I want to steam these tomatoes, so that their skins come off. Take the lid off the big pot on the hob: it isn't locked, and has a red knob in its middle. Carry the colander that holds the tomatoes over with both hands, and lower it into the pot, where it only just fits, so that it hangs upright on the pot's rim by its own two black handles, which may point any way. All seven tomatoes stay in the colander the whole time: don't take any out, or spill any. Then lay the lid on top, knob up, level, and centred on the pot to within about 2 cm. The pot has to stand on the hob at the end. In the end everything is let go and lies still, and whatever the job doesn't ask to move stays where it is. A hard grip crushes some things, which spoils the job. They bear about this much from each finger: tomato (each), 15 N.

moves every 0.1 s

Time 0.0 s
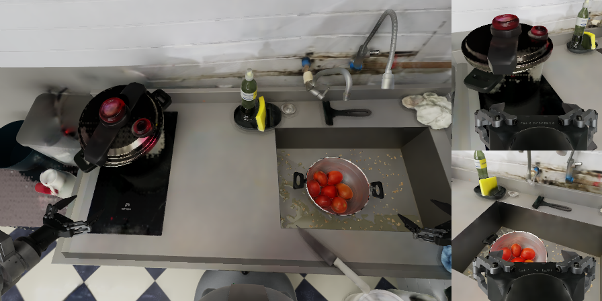C565 R615680288473559576594499534102e609644146 L387681295535558574591497459102e387649153

L500493510501502500500
L500486519501504499500
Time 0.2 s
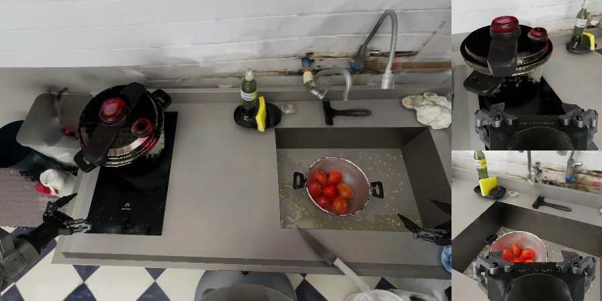C565 R615680288473559576594499534102e609644146 L387680296536558573591498458102e386649154

L499478531502506498500e468477528
L496474539503507498500e463470535
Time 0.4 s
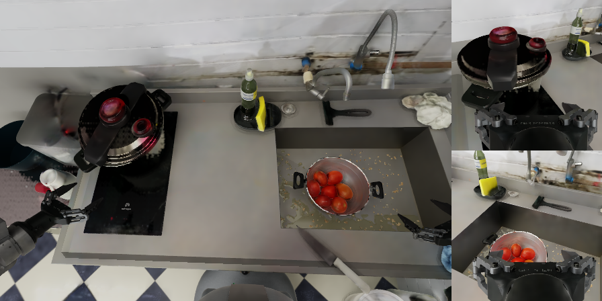C565 R615680288473559576594499534102e609644146 L388675302541555573588496453102e379645160

L494476544503507499500
L494476547503507499500
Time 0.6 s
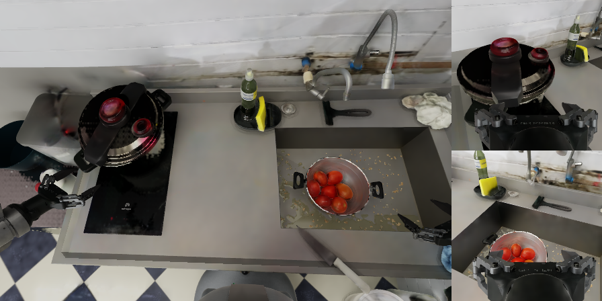C565 R615680288473559576594499534102e609644146 L387671311545554571586497448102e372641169

L495477549503508498500e469481553
L495478551504509498500e473479556
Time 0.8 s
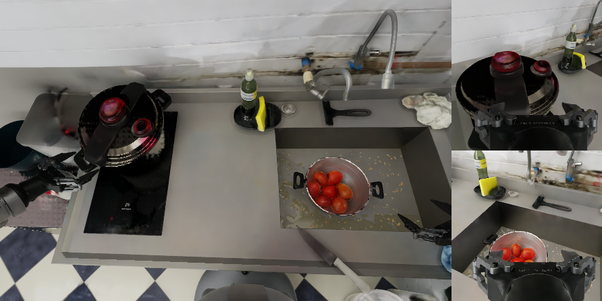C565 R615680288473559576594499534102e609644146 L388665322551551569582497442102e365637180

L493486551503509498500
L492488553503508497500
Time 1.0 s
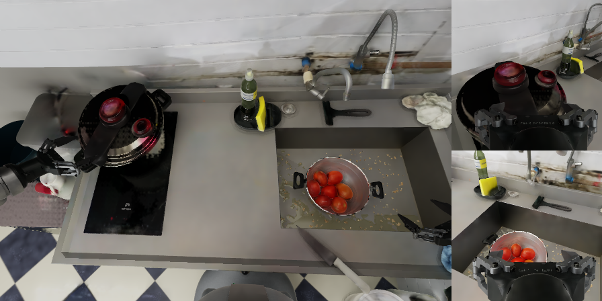C565 R615680288473559576594499534102e609644146 L388661335558548566576498435102e360633195

L492493551503508497500
L492496549503507498500
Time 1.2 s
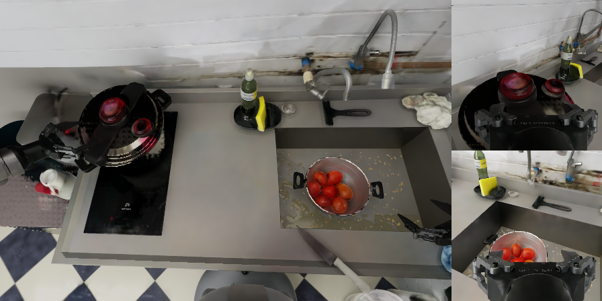C565 R615680288473559576594499534102e609644146 L387659345563545563571498430102e357631208

L491499540502505498500
L492501531502504498500
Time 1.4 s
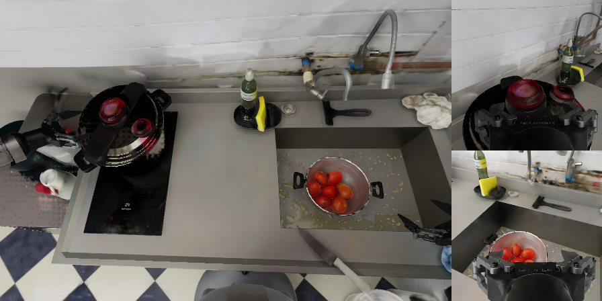C565 R615680288473559576594499534102e609644146 L387659352566544561568499427102e357630216

L493502516
L496502505
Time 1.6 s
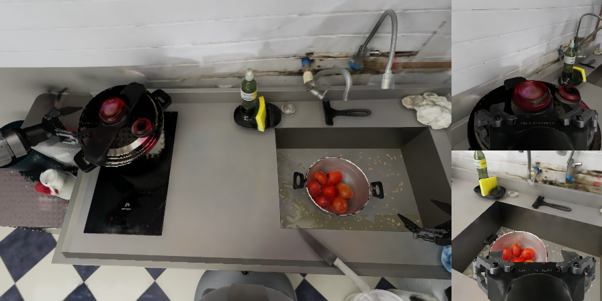C565 R615680288473559576594499534102e609644146 L386659356567543561567499426102e357629221

hold
hold
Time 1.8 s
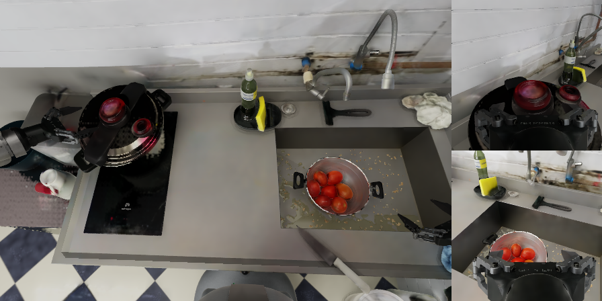C565 R615680288473559576594499534102e609644146 L386659356567543561567499426102e357629221

hold
L506504505
L511507510
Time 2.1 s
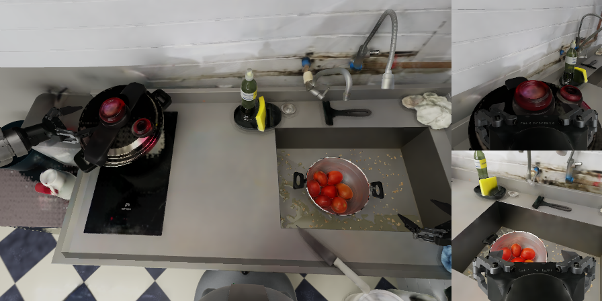C565 R615680288473559576594499534102e609644146 L386660357567542561568499427102e357629222

L520512516
L526514521
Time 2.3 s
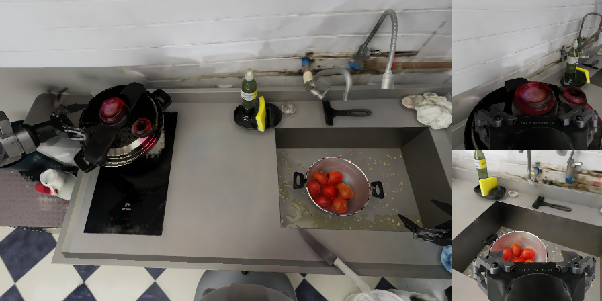C565 R615680288473559576594499534102e609644146 L390662361567542561568499427102e357629225

L526515519
L522514517
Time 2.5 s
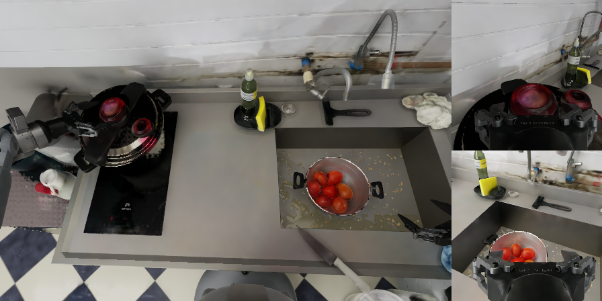C565 R615680288473559576594499534102e609644146 L395665364567542561568499426102e357629227

L515510512
L511507508
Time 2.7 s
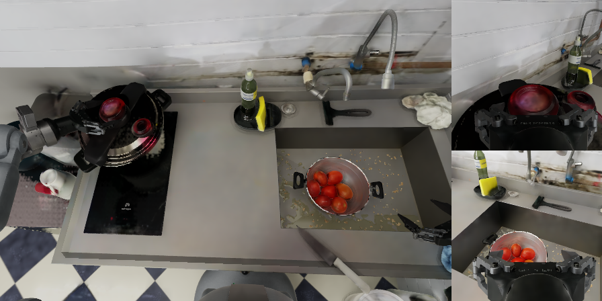C565 R615680288473559576594499534102e609644146 L398667367567542561568499426102e358628230

L505503505500500500460
L503502502499500501460
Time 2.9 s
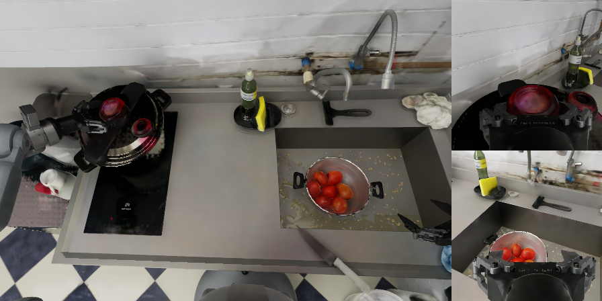C565 R615680288473559576594499534102e609644146 L399668368567543561567498426093e358628231

L501500501500500501460
L500500501500500500460
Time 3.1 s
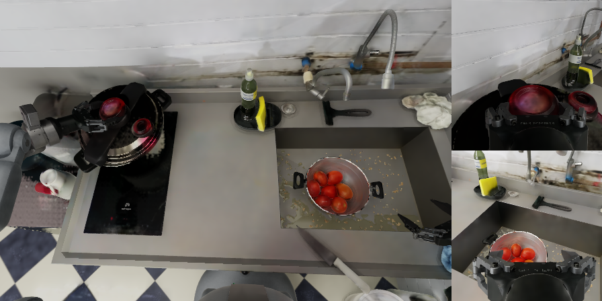C565 R615680288473559576594499534102e609644146 L399668368567543560568498426080e358628231

L500500501500500500460
L500500500500500500460
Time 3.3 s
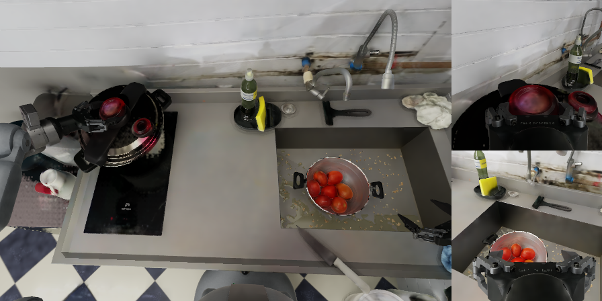C565 R615680288473559576594499534102e609644146 L399668368567543560568498426080e358628231

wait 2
L500490500
L500480500
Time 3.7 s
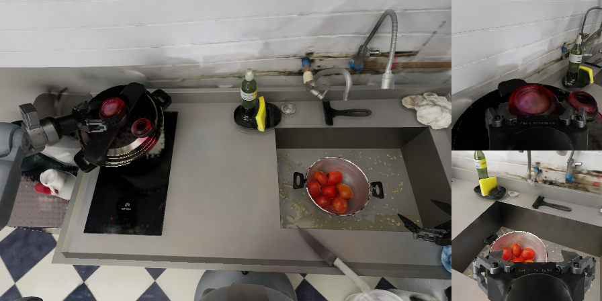C565 R615680288473559576594499534102e609644146 L399668368566545560568498427080e358628231

L503462498
L506445498
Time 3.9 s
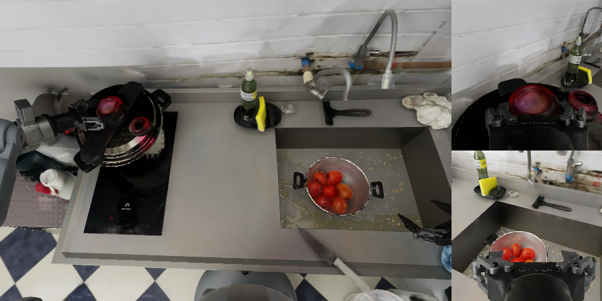C565 R615680288473559576594499534102e609644146 L399662367566546560568497427080e358628230

L523448481504501499490
L539463463503501499490
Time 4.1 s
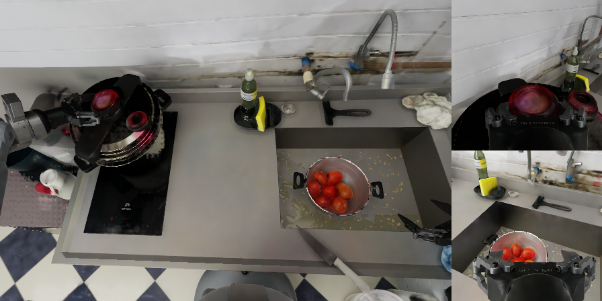C565 R615680288473559576594499534102e609644146 L403654363565545561569498428080e357629225

L552481449
L558485447503503499490
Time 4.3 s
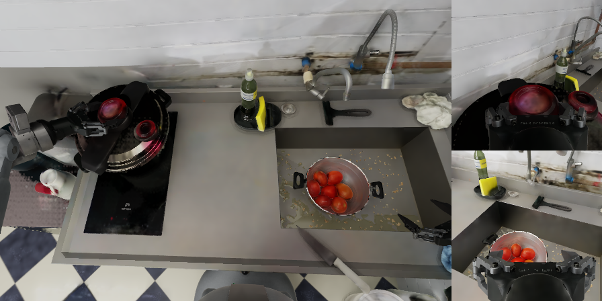C565 R615680288473559576594499534102e609644146 L412652353565545561569497428080e357631216

L558489446502503499490
L557491446502502500490
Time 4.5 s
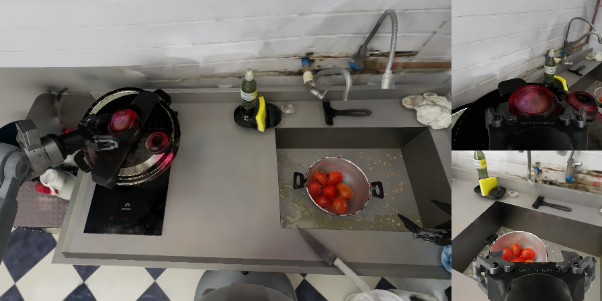C565 R615680288473559576594499534102e609644146 L422652342566545561569497428080e357633207

L557491445502503500490
L556492444502503500490
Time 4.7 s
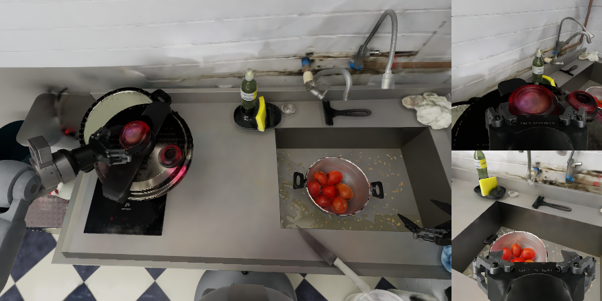C565 R615680288473559576594499534102e609644146 L432651331566545561569497427080e359635199

L555495446502502500490
L554498447502502500490
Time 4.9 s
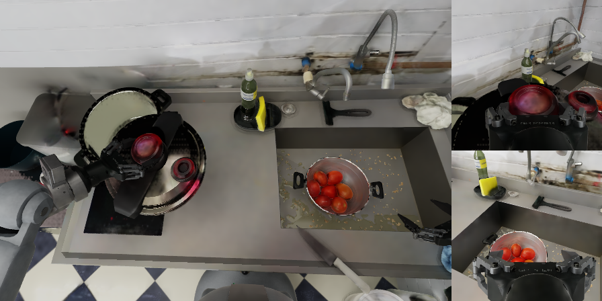C565 R615680288473559576594499534102e609644146 L442651321566545561569497428080e361637191

L547519453502502500490e513491460
L539538461e514482460
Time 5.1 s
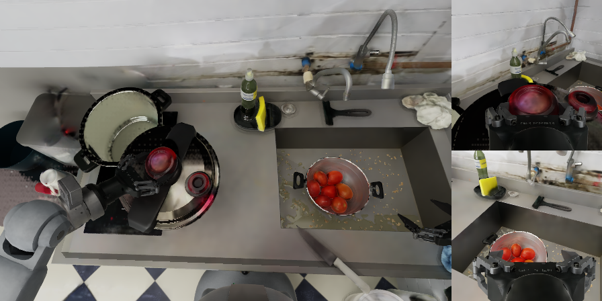C565 R615680288473559576594499534102e609644146 L451657312566543561568499427080e363635184

L522556476
L512560489
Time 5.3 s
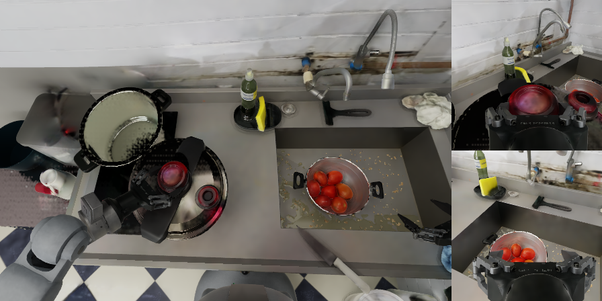C565 R615680288473559576594499534102e609644146 L455666308567544560568499426080e365632179

L502560497
L501556499e496505510
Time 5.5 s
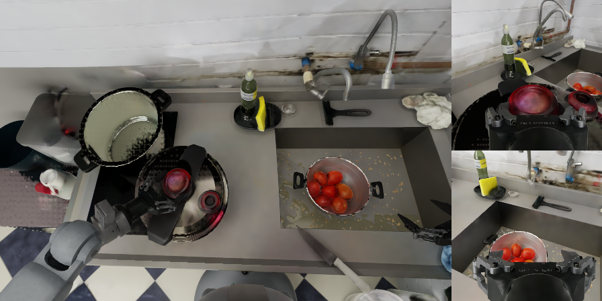C565 R615680288473559576594499534102e609644146 L454682308566544561568499427080e364630181

L502548499e495511512
L502541501
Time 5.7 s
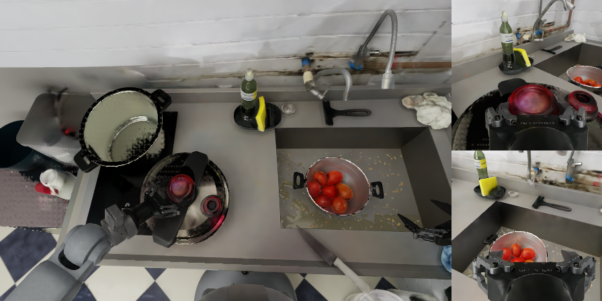C565 R615680288473559576594499534102e609644146 L455693308566544560568499427080e363632184

L502534501
L501532500
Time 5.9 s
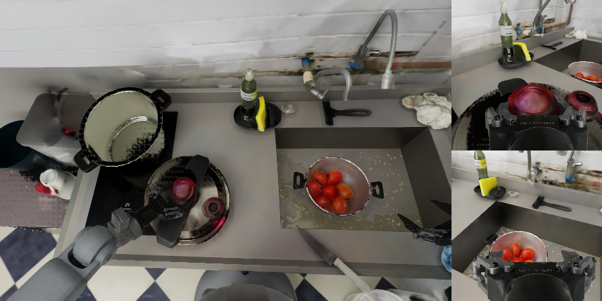C565 R615680288473559576594499534102e609644146 L455701308566544560568498427080e362631187

L501524501e496507512
L501519501e498509509
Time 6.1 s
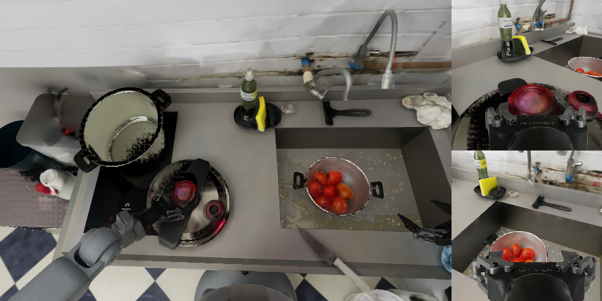C565 R615680288473559576594499534102e609644146 L454706307566545560568498427080e361632190

L502509503
L502505502
